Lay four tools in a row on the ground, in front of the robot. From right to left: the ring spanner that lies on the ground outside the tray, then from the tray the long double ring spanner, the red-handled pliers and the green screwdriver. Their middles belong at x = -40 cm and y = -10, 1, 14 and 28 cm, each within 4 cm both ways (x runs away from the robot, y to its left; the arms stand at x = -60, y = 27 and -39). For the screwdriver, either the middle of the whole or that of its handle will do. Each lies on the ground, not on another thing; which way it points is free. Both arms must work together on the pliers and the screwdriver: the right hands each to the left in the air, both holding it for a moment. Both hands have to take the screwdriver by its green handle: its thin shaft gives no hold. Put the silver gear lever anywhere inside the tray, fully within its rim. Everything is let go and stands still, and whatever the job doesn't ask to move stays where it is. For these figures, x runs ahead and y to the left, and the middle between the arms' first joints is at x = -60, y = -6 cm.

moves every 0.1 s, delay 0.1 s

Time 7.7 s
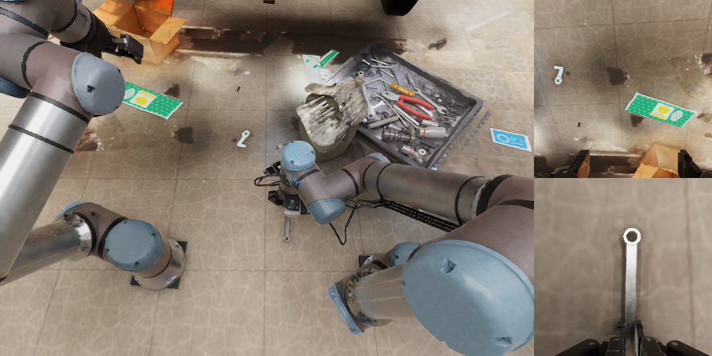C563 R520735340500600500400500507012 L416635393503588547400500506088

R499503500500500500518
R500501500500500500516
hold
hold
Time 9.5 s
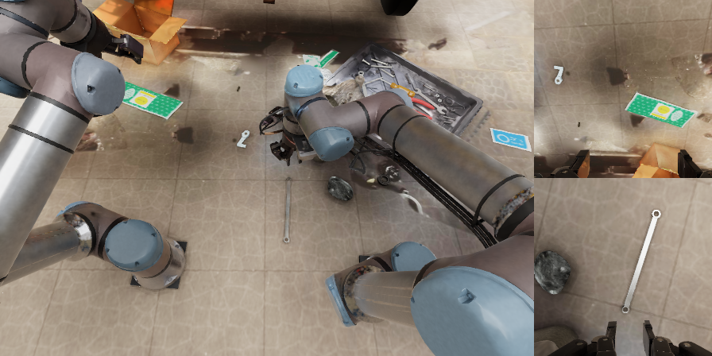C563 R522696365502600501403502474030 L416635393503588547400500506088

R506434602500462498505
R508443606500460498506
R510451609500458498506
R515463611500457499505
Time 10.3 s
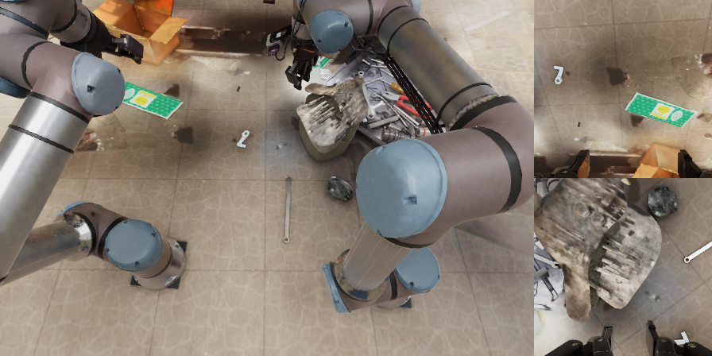C563 R528673416503600503442504419036 L416635393503588547400500506088

R552529600500455499500
R560542590500457499500
R566552582500459499500
R572561571501462499500
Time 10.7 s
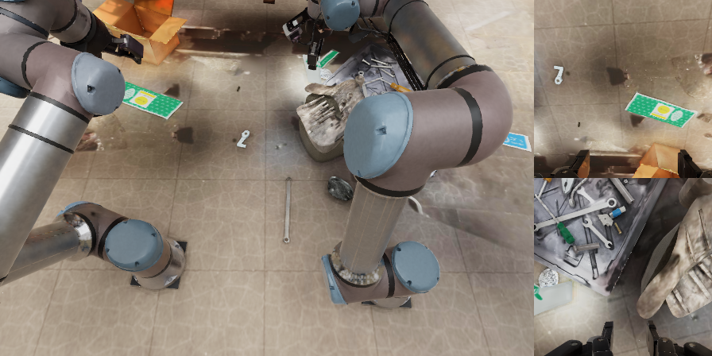C563 R540679440503600503476504403037 L416635393503588547400500506088

R576567562501464500500
R580572553501467500505
R582576545500469500505
R578574537500473500506
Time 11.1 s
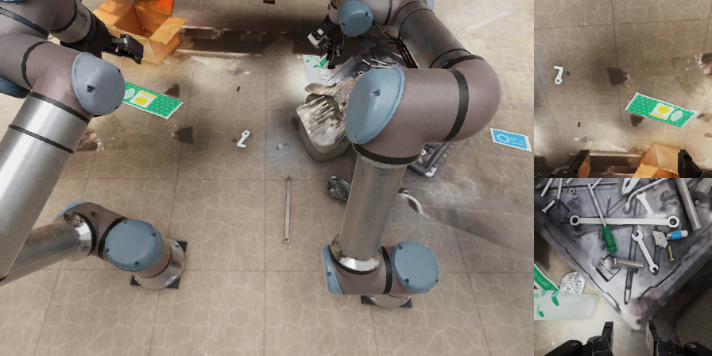C563 R558694455502600505507505400037 L416635393503588547400500506088

R574570530500476500506
R560557522500481500500
R547545516500485500500
R531530510500490500500
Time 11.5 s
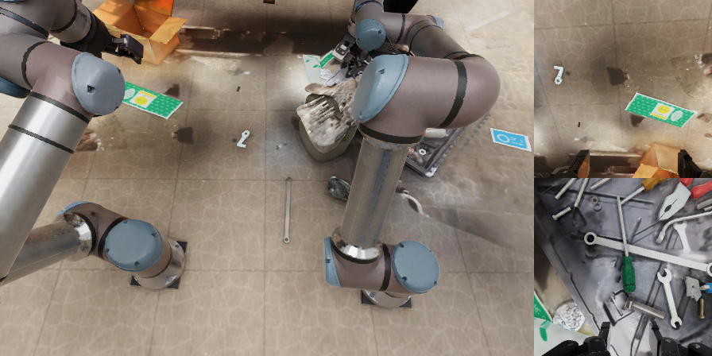C563 R576710463501600505527505404043 L416635393503588547400500506088

R519518506500494500500
R510510503
R505505502
R503502501
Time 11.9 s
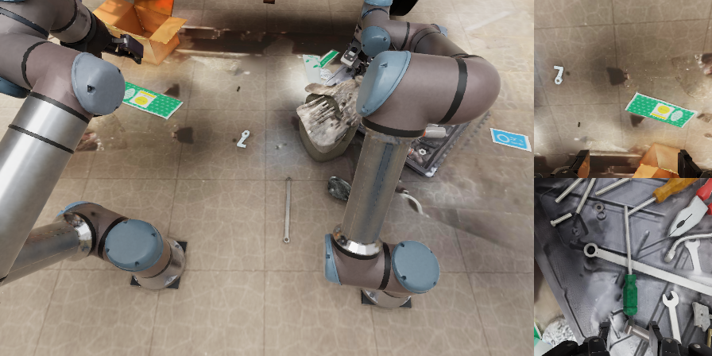C563 R582716464500600505534505406043 L416635393503588547400500506088

hold
hold
hold
hold
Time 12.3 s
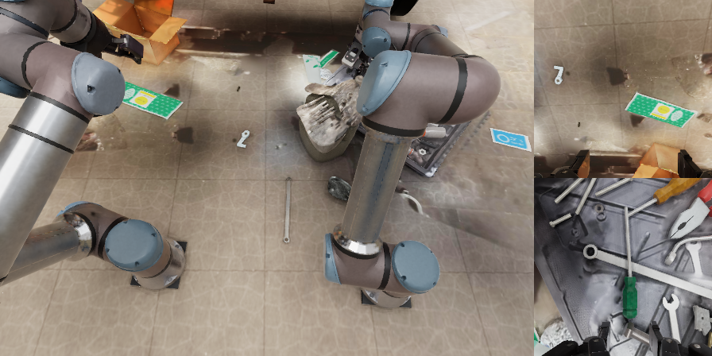C563 R583717465500600505534505406043 L416635393503588547400500506088

hold
R500506501
R502514501498500500500
R504529502496499500494
R506543503494499500494
R506546503495498500493
R504547502496499500490
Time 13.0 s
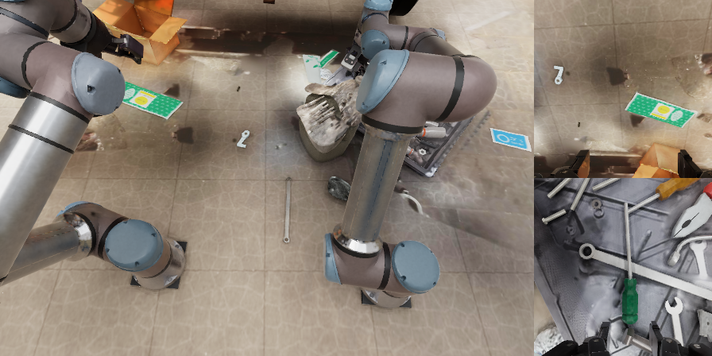C563 R583724465500600502535502406040 L416635393503588547400500506088

R503537501
R502527501
R501518499499500500463
R501510499500500500466
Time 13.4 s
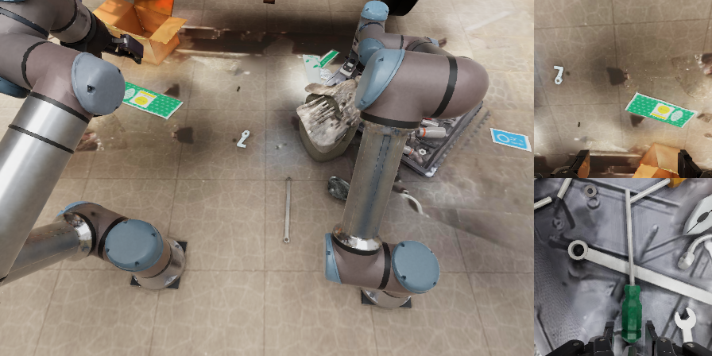C563 R584732466500600500535500406033 L416635393503588547400500506088

R500506499500500500467
R500503499500500500467
R500502499500500500476
R500502499500500500479
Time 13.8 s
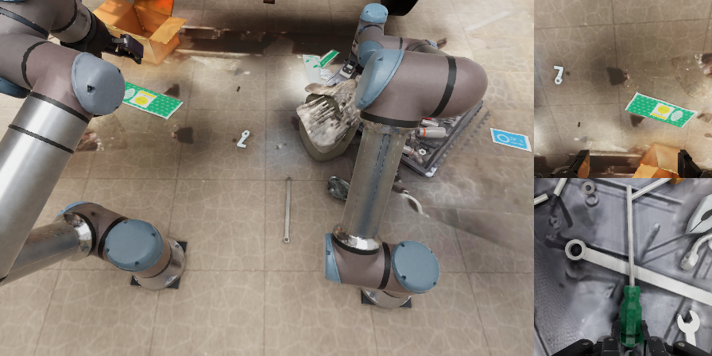C563 R584733466500600500535500406021 L416635393503588547400500506088

R500502499499500500479
R500502499499500500479
R500502498
R500502498
R500502498
R500502498
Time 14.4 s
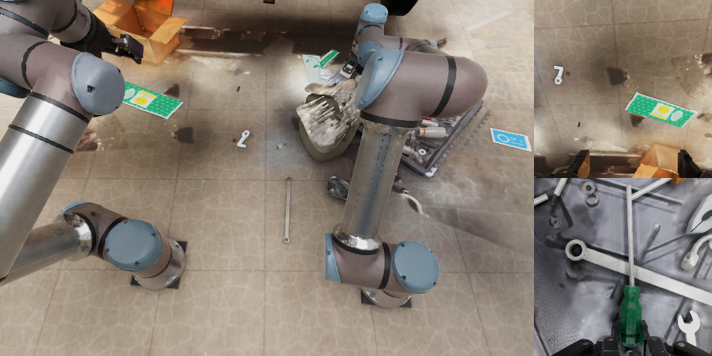C563 R584733466500600500535500406021 L416635393503588547400501506088

R500495499500500500490 L506505499499500497500
R500489499 L512511498499500494500
R500471499502500500490 L528525495497499486493
R500453499504500500490 L542537493496498479493
R496431497505502498490 L560552491494497471486
R492417492504505497490 L574563489492496465486
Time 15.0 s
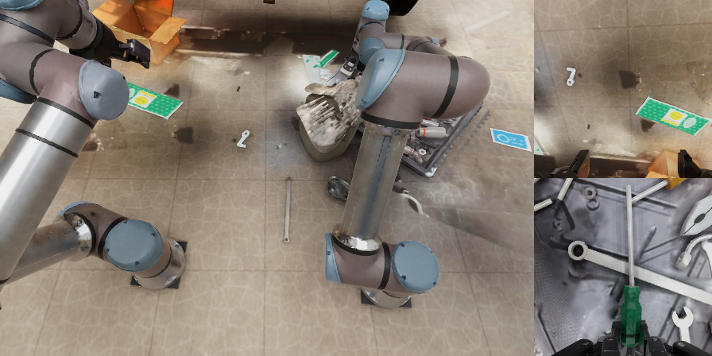C563 R584728465500600501535501406021 L422640392512588545401510506085

R483408483501510495490 L583571488490496462484
R475402475497515493490 L588575487489496461486
R465401466494521491490 L590577485487496462484
R457401459491525489490 L591579483486496464486
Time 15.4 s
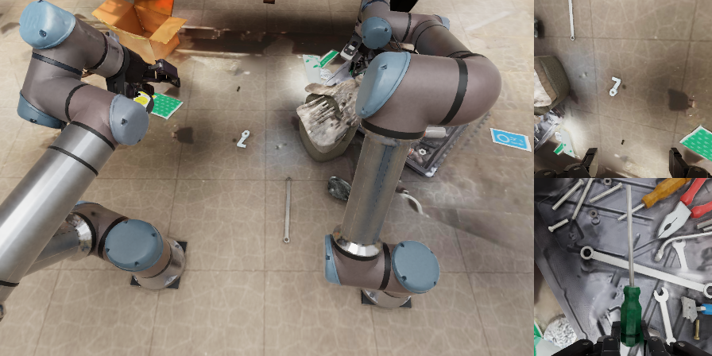C563 R580705461504600501526500403021 L444659389540583538410544499069

R449404454489529489490 L590579478485496466484
R442407450487532489490 L589579474485496468486
R434413447486534490490 L581574470486496472486
R428419445485536491490 L574568468486496475488
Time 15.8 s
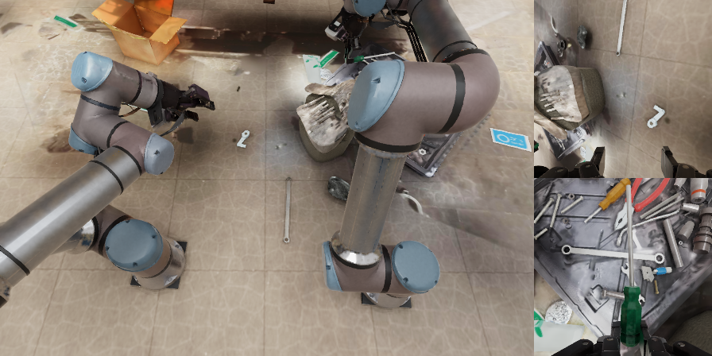C563 R569685452511599490505490401021 L463675386559575531424564491058

R420431443485538494490 L558555471489497481491
R415443442484540496490 L545542475491498485493
R409459440484542500490 L529527482494499491500
R405472438483543503490 L517516488496499494500
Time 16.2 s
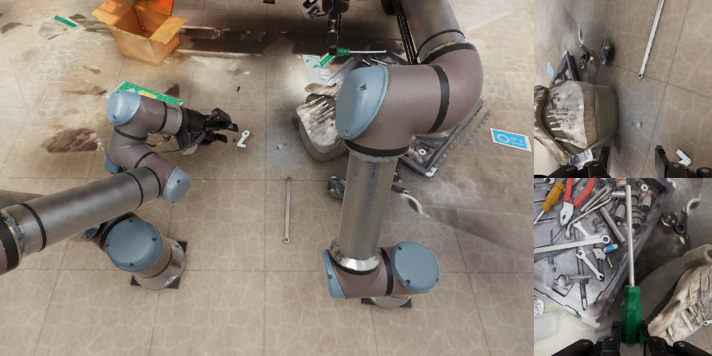C563 R550668440510596474473478406021 L478689379570566526436575482047

R403491436484543508490 L509509493498499497500
R403505435484543511490 L504504497
R406522434486542515490 L502502498
R410533433487541518490
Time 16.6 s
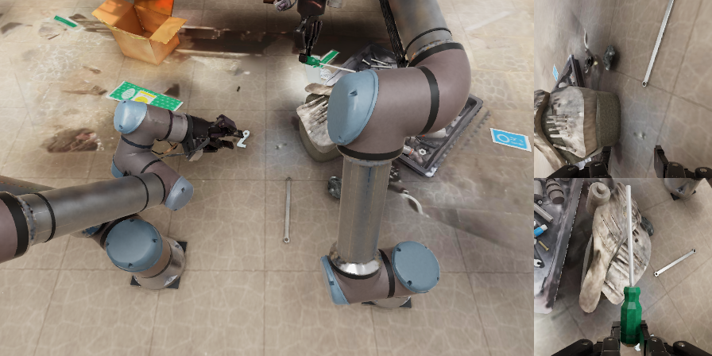C563 R527665426493592461444464425021 L481692376572564525439577480046

R417546432489539521490
R423555432490537523490
R431564430492535525490
R438569429493533527490
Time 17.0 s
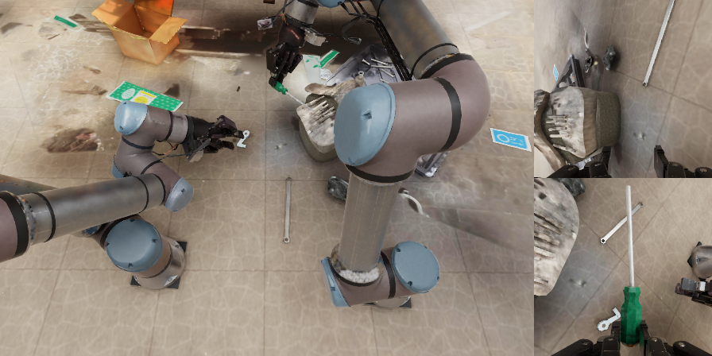C563 R506676411465584460431447451021 L482692376572564525439577479046

R448569432494529526490
R456566436495526525490
R468553447497520520490
R476541458498515516490
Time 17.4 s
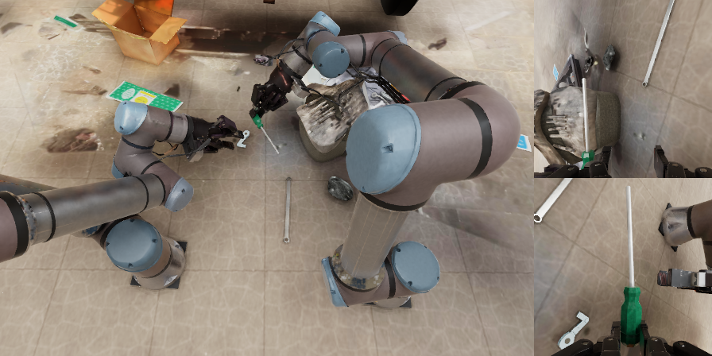C563 R491693395438572469434431471021 L482693376572564525439577479046

R485526471499510510490
R491515482499506506490
R496507490499503503490
R498502495
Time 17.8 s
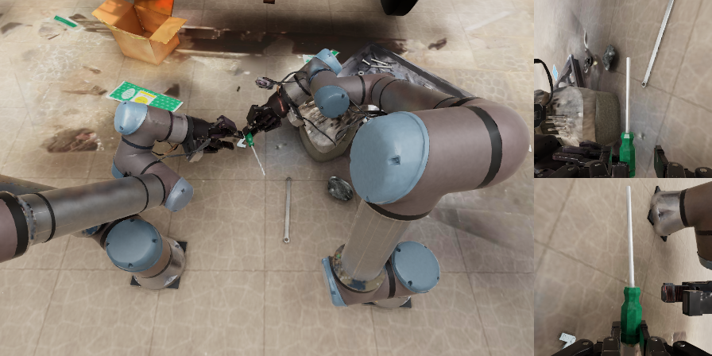C563 R487701387428565475439424479021 L481693376572564525439577479046

R499500498
hold
hold
hold
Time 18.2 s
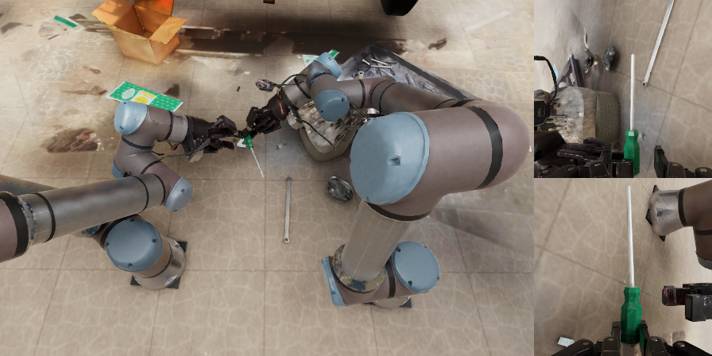C563 R486701386428564475439423480021 L482692376572564525439577479046

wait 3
L505505503
L510510506
L520519510
L529527514
L529526513
L526524511
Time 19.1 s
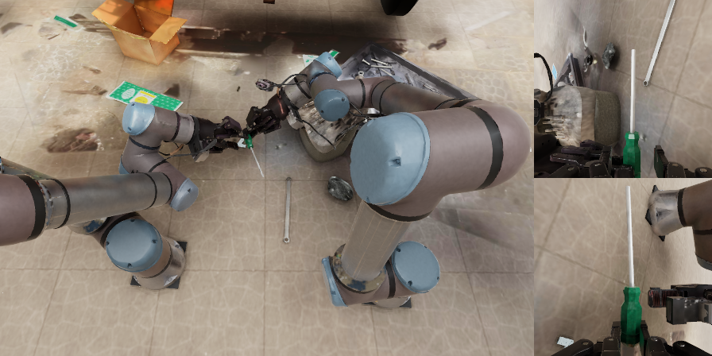C563 R486701387428564475439423480021 L486696378572564525439577479046

L519517508
L512512505
L507507503500501500460
L504504502500501500460
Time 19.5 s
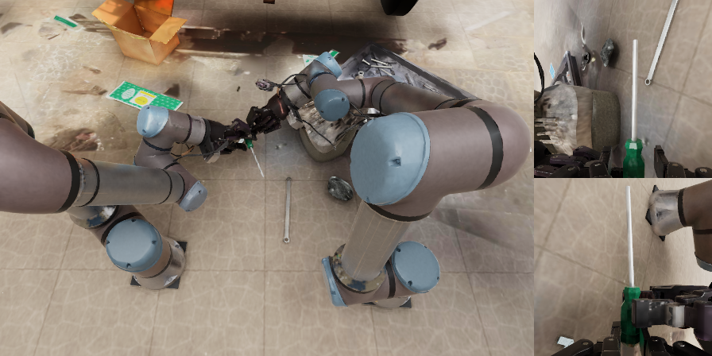C563 R486701387428564475439423479021 L491701380572564525439577479046

L502502501500501500460
hold
L500500500500500500466
L500500500500500500477
